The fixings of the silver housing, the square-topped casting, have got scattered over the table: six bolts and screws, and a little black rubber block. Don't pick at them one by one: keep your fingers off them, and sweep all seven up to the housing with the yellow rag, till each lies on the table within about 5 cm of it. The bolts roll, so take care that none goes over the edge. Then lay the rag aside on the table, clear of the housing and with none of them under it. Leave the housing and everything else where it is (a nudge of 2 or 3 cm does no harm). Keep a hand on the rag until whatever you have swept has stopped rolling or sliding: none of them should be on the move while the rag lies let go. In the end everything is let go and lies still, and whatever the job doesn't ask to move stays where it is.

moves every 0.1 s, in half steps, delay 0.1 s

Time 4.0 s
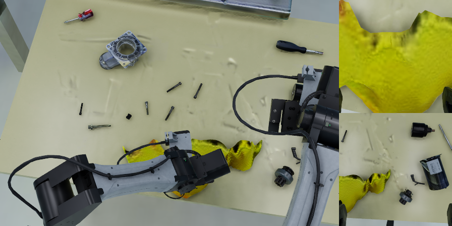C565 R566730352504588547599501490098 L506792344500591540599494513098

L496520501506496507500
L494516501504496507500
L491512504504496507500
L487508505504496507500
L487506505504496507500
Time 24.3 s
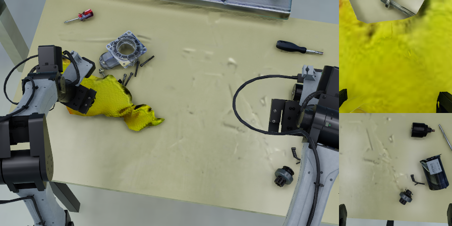C565 R566730352504588547599501490098 L437797399522591535587498451082

L504494489497502495500
L504494489499502494500
L504494491
L503494493
L503498495
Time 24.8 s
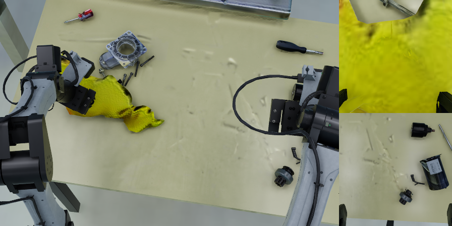C565 R566730352504588547599501490098 L437796398523591535587496451082

L501502496
L501506496
L501506496
L501506496
L499506496
L500504498
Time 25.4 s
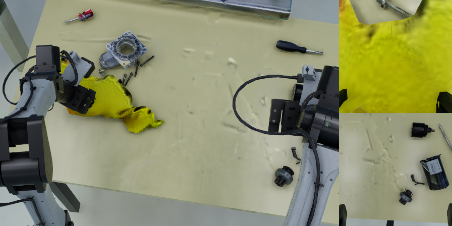C565 R566730352504588547599501490098 L438796398524591535587495451082

hold
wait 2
L499480496
L498458492
L496456464500494500500
L493458442502490500500
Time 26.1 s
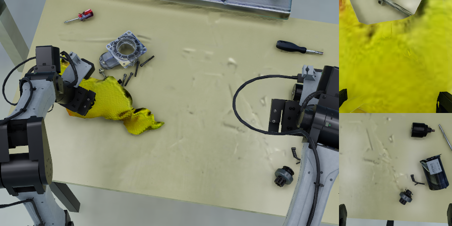C565 R566730352504588547599501490098 L438794396524591534587495451082

L494474444500490500500
L493494432496486501500
L491504430496482501500
L490506426496482501500
L484498430500480502500
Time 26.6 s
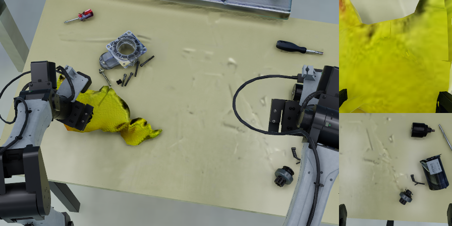C565 R566730352504588547599501490098 L438790382524591535589494454082

L483494432501478504500
L483500434501480504500
L482502430499478504500
L483506424497478503500
L482508430495480503500
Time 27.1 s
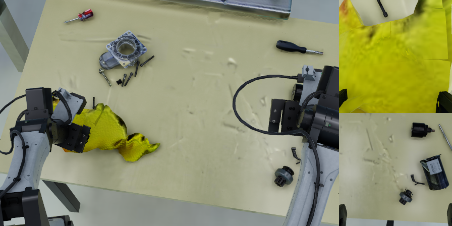C565 R566730352504588547599501490098 L436789367521590539593495462082

L486520446495482503500
L487534460495486503500
L489550476495488503500
L488546492497492503500
L488536511503492503500
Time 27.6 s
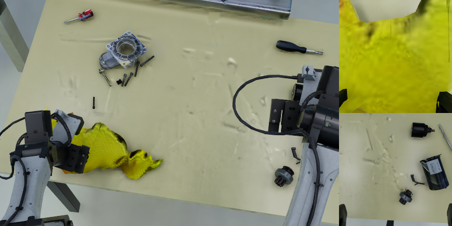C565 R566730352504588547599501490098 L436795356519591537595494468082

L487522517505494505500
L487520517505494505500
L489516517503494503500
L489520513501494504500
L490522510501494504500
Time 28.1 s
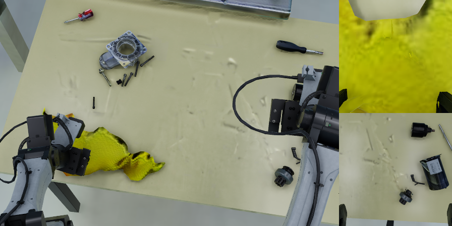C565 R566730352504588547599501490098 L435799356518591538595494469082

L490522508501494504500
L490522510501494504500
L490516510501494504500
L490512510501494504500
L490506510501494504500
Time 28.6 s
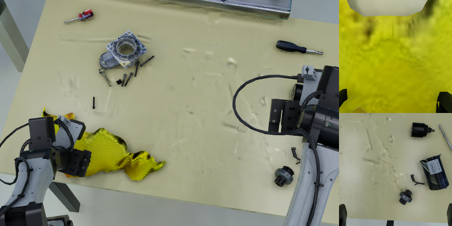C565 R566730352504588547599501490098 L435802356518591538595494469082

L490506508501494504500
L489506507499494504500
L489506507499494504500
L491504504498494502500
L493502504
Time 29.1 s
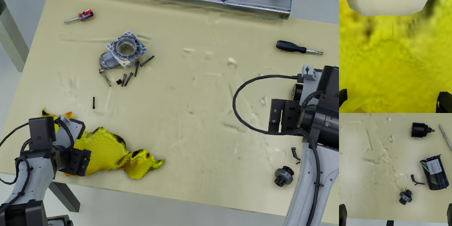C565 R566730352504588547599501490098 L435803357517591539595495470082

L496500501
hold
hold
hold
hold
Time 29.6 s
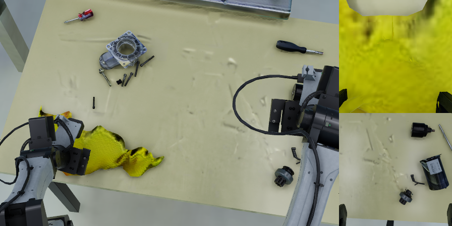C565 R566730352504588547599501490098 L434803357516591539596496471082

hold
L512502518500488500500
L524504536500474500500
L532504552500460500500
L536500560502450498500
L532500562502444498500
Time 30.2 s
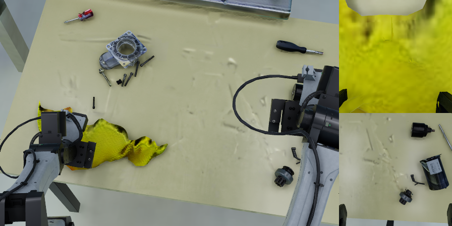C565 R566730352504588547599501490098 L437804363510591540598497482082

L528500563501440496500
L521498569502446498500
L516498572502452498500
L502498571503472497500
L491498570503490497500
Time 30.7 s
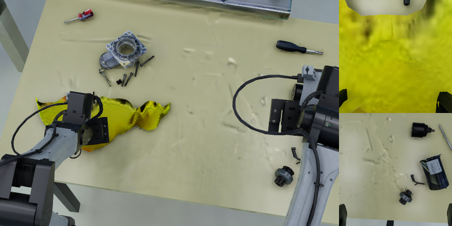C565 R566730352504588547599501490098 L442804376498591541599497511082

L481500562502514498500
L474500559502532498500
L479500552500548498500
L488500548500558500500
L497502544500564498500
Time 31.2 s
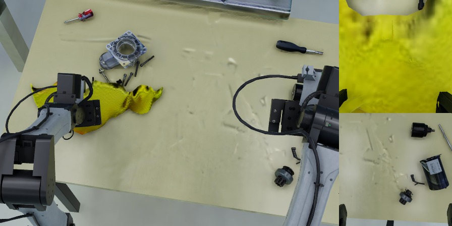C565 R566730352504588547599501490098 L435804388500591542600497506082

L503502540500568498500
L506502538500568498500
L510502535498568498500
L514502528497562497500
L515502521497556497500
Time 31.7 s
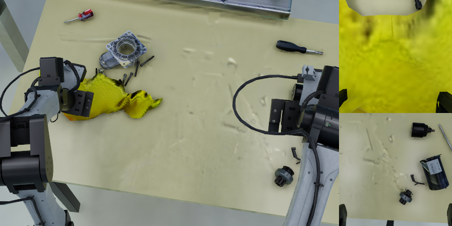C565 R566730352504588547599501490098 L432804398513591540596498474082

L516498507497542497500
L518494496497530497500
L518478490497520495500
L516464490499514494500
L515446484501510494500
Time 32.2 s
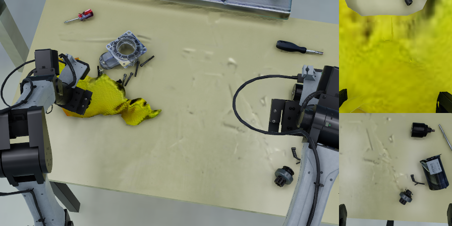C565 R566730352504588547599501490098 L433803400519592535591497458082

L516428478503506495500
L517420457505502495500
L519424436505498497500
L519450436
L520476422497496497500
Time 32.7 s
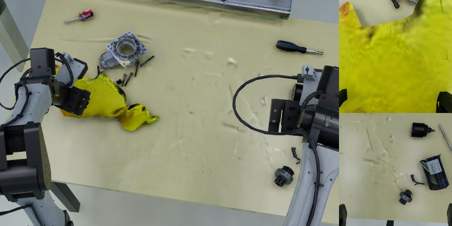C565 R566730352504588547599501490098 L434792394520591537591498458082

L519490418497492497500
L518496404497490497500
L512488436502492498500
L514492442504492499500
L515504437502492500500
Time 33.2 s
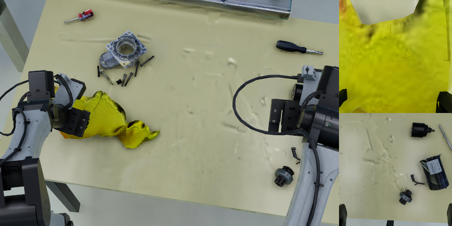C565 R566730352504588547599501490098 L435791378518591537593496464082

L517512420500492500500
L515516429504492499500
L512518444504492499500
L511524457504494499500
L510524473504496499500
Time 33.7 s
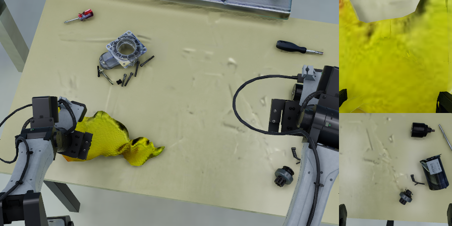C565 R566730352504588547599501490098 L436795364516592536595495470082

L508520488506498501500
L507518496508500500500
L506514501508500500500
L507506503508502500500
L506504507508502500500
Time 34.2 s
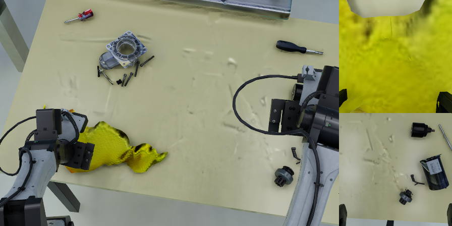C565 R566730352504588547599501490098 L437801359515592536596495473082

L506506509508504500500
L508512507506504501500
L507516505506504501500
L507512505
L507506505
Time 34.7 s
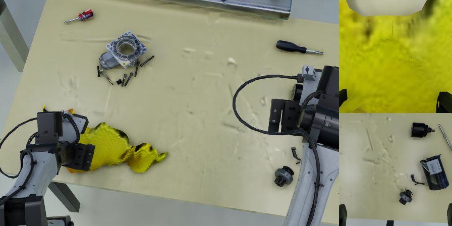C565 R566730352504588547599501490098 L437803359515591538596495473082

L507500505
L507502503
L507502503
L504502501
hold
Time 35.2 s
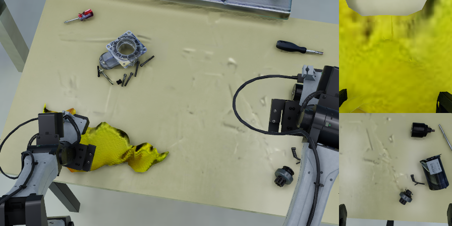C565 R566730352504588547599501490098 L437803360515591539596496472082

hold
hold
hold
hold
L502500500500500500516
L502500500500500500516
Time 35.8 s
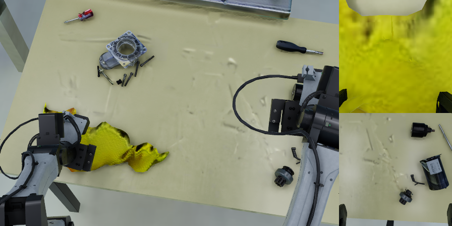C565 R566730352504588547599501490098 L437803360515591540596496472085

L502500500500500498511
L499500496
L501502494
L503502493
L503494493
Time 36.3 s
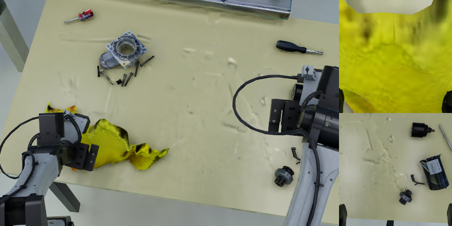C565 R566730352504588547599501490098 L438803361515590541596497472095

L501484494
L499462488
L499442486
L497420484
L493404485
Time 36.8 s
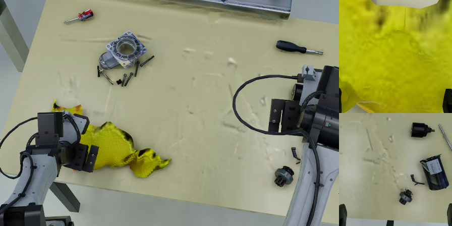C565 R566730352504588547599501490098 L438798359516591539596496472097

L489400480
L490404474
L494436475494502499500
L498466480494502499500
L501490485
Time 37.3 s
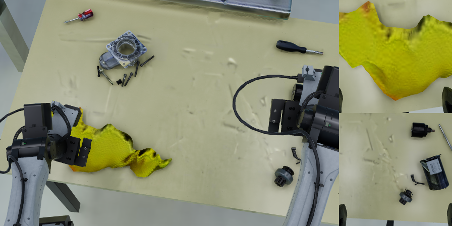C565 R566730352504588547599501490098 L436782357515590541596496472098

L499492494
L498488502
L497486507
L498486509
L498486509
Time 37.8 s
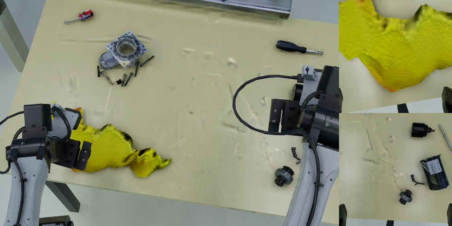C565 R566730352504588547599501490098 L436782355516592537596495472098

L499490506
L501494504
hold
hold
hold
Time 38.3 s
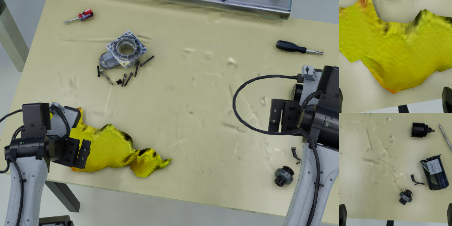C565 R566730352504588547599501490098 L436781355516591539596495472098

hold
hold
hold
hold
hold
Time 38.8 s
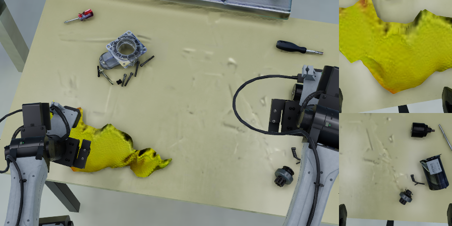C565 R566730352504588547599501490098 L436781355516591539596495472098

hold
hold
hold
hold
hold
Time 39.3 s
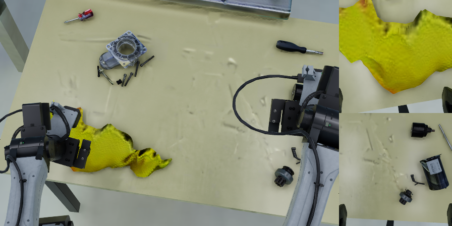C565 R566730352504588547599501490098 L436781355516591539596495472098

done
